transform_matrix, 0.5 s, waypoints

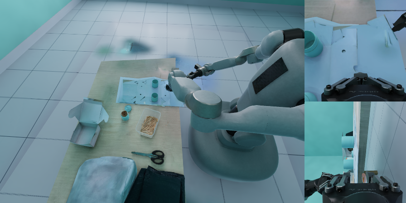R 369 -373 3, 76 66 -1, -1 0 -100, 34. L 457 -220 41, 6 -42 -91, -99 -12 -1, 0. Camera 484 463 877, 9 -56 -83, -99 -17 0
right matrix: 0.655 -0.012 0.755 0.369 -0.756 0.001 0.655 -0.373 -0.009 -1.000 -0.008 0.003; gripper: 0.034
left matrix: 0.109 -0.992 0.057 0.457 -0.900 -0.123 -0.418 -0.220 0.422 -0.005 -0.907 0.041; gripper: 0.000

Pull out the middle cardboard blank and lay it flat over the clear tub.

right matrix: 0.659 -0.007 0.752 0.398 -0.752 0.001 0.659 -0.361 -0.005 -1.000 -0.004 0.005; gripper: 0.000
left matrix: 0.109 -0.993 0.053 0.454 -0.901 -0.121 -0.417 -0.219 0.420 -0.002 -0.907 0.024
